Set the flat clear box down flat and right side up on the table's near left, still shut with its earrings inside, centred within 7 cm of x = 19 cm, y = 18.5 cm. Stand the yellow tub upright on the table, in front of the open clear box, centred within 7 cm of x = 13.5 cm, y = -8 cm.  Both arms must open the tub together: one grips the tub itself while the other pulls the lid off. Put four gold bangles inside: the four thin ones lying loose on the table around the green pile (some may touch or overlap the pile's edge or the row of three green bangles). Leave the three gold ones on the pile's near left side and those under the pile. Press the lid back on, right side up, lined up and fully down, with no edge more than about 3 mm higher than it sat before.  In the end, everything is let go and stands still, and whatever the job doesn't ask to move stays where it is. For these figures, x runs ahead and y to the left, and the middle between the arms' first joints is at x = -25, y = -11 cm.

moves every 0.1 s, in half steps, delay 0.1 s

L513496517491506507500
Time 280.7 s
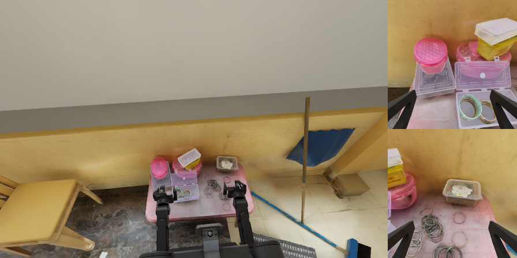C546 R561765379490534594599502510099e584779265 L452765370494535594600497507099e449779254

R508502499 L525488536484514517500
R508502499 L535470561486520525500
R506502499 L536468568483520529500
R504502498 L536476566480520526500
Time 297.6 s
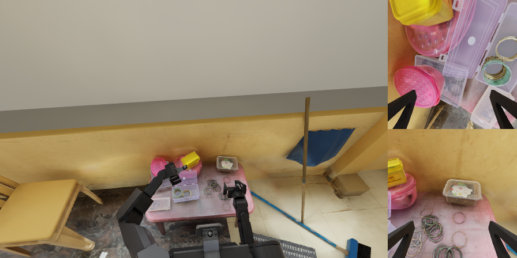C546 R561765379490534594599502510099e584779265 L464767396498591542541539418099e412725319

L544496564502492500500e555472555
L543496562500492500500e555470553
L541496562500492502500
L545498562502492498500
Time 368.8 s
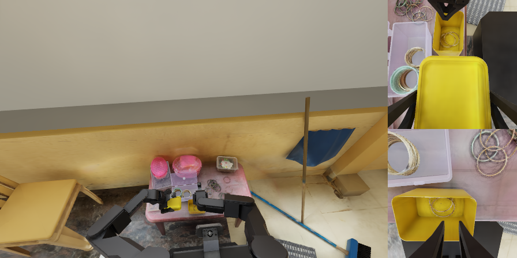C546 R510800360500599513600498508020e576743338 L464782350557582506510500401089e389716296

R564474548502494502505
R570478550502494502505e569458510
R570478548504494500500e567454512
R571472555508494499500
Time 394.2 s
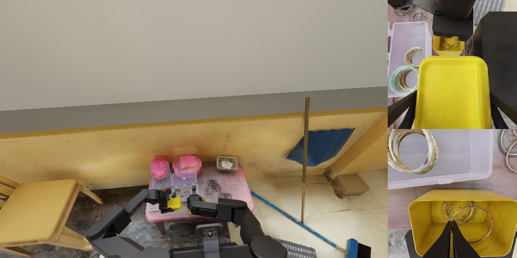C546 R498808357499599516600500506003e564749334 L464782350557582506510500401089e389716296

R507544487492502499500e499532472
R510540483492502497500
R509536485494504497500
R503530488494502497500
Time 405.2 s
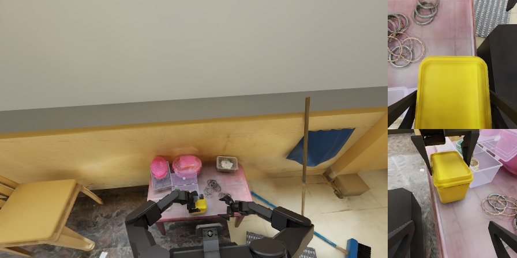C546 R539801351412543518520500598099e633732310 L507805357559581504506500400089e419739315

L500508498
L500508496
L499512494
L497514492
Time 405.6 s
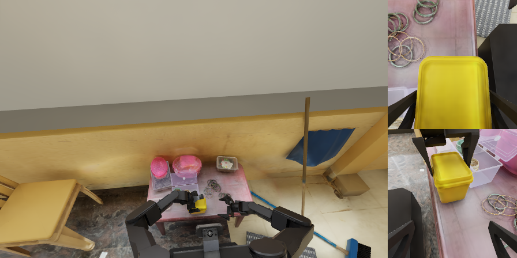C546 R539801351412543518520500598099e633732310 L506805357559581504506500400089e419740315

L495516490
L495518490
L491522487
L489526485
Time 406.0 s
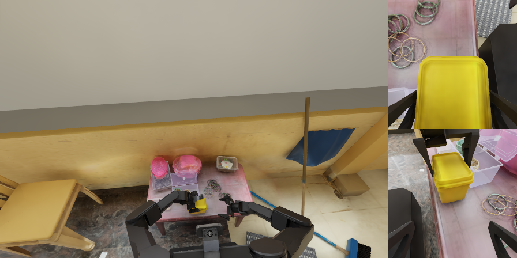C546 R539801351412543518520500598099e633732310 L507805357559580505506502400089e419740315

L489524485
L489522483494498501490
L489522485494498503490
L489522485496498504490
L489522485496498502490
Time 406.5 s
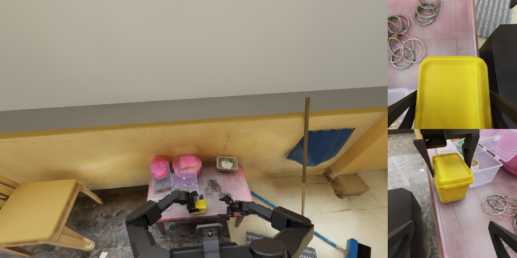C546 R539801351412543518520500598099e633732310 L507806357560580505506502400089e419740315

L489522483494498501490
L493520483
L493514489
L495510493
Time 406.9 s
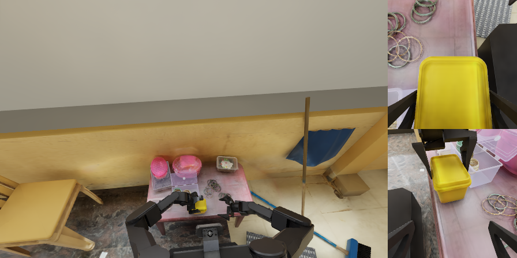C546 R539801351412543518520500598099e633732310 L507807356560580504506501400089e419740315

L495510493
L495510493
L495510493
L495510493
L495510493
L495510493
L495510493
L495510493
L495510493
L496508496
L496504498
L498500498
L500498500
L500498500500500502514
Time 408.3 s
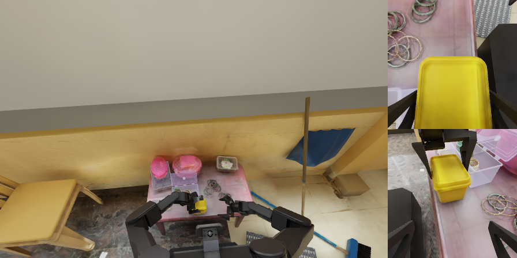C546 R539801351412543518520500598099e633732310 L507807356559580504506500400089e419740315

L500498502500500500513
L500498502500500500512
L502492502
L504488502
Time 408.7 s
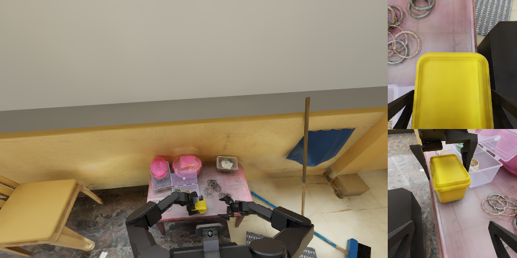C546 R539801351412543518520500598099e633732310 L506808356558582503507499400099e419741315

L506488503
L506488505
L503482510
L503474514
L499462514
L497450516
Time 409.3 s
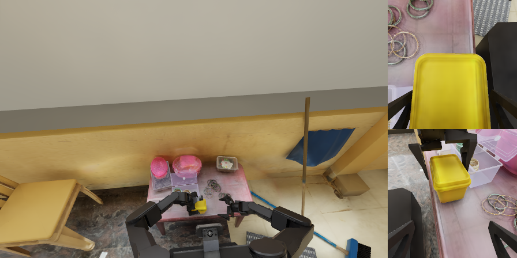C546 R539801351412543518520500598099e633732310 L506807355558581502506498400099e419740315

L479432510
L463420505
L438408496506500499500
L425406487506500499500
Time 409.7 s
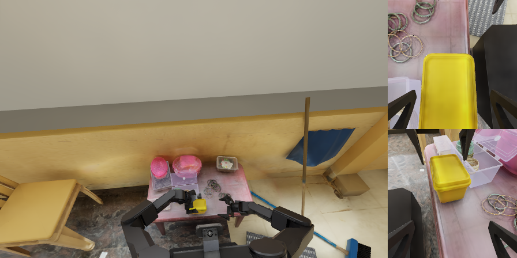C546 R539801351412543518520500598099e633732310 L501797354558581501506497400099e413735313

L433418482506500499500
L447432483506500499500
L479456490
L496474502506502499500e493498491
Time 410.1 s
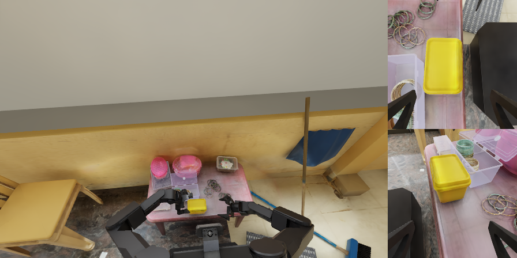C546 R539801351412543518520500598099e633732310 L489786349558582502507497400099e401728307

L503484508
L503486508
L504496500
L504496500
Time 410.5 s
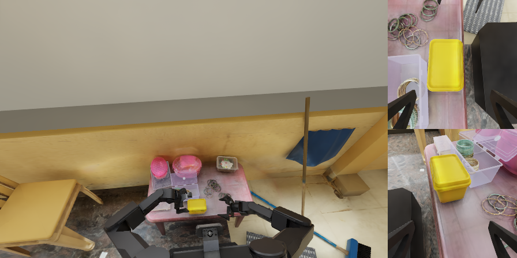C546 R539801351412543518520500598099e633732310 L488783350558581503507499400099e400727306

L504496500
L504496500
L504498500
hold
hold
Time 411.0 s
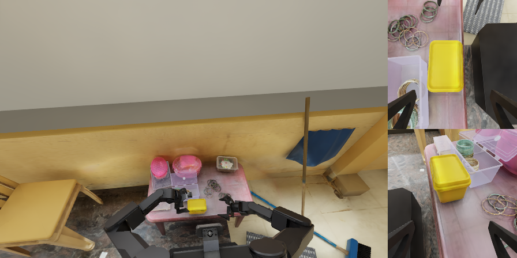C546 R539801351412543518520500598099e633732310 L489783350558581503507500400099e400727306

hold
hold
hold
hold
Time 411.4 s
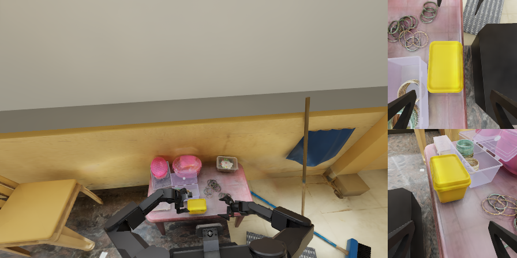C546 R539801351412543518520500598099e633732310 L489783350558581503506500400099e400727306

hold
hold
hold
hold
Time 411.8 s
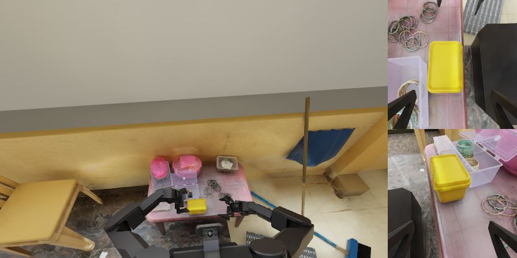C546 R539801351412543518520500598099e633732310 L489783350558581503506500400099e400727306

hold
hold
hold
hold
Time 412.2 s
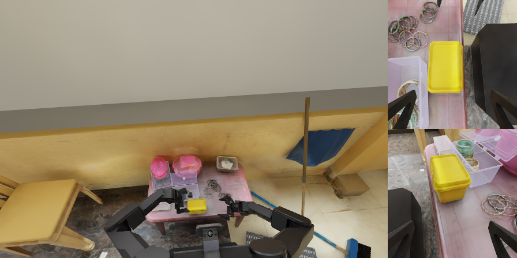C546 R539801351412543518520500598099e633732310 L489783350559581503506500400099e400727306

done
